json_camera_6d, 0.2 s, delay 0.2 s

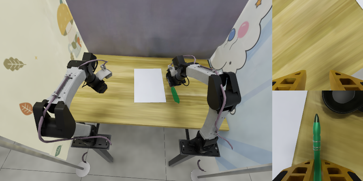R 243 -43 953, -9 29 95, 96 -21 16, 6. L -198 -16 808, 19 34 92, 76 54 -36, 28. Camera 831, 1 -56 -83
{"right": {"position": [0.243, -0.043, 0.953], "rotation": [-0.249, -0.932, 0.262, 0.964, -0.214, 0.157], "gripper": 0.006}, "left": {"position": [-0.198, -0.016, 0.808], "rotation": [0.618, -0.771, 0.154, 0.762, 0.540, -0.357], "gripper": 0.028}}

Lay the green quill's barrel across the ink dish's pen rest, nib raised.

{"right": {"position": [0.297, -0.095, 0.991], "rotation": [0.076, -0.973, 0.218, 0.997, 0.072, -0.028], "gripper": 0.002}, "left": {"position": [-0.198, -0.016, 0.808], "rotation": [0.620, -0.770, 0.153, 0.761, 0.542, -0.356], "gripper": 0.028}}
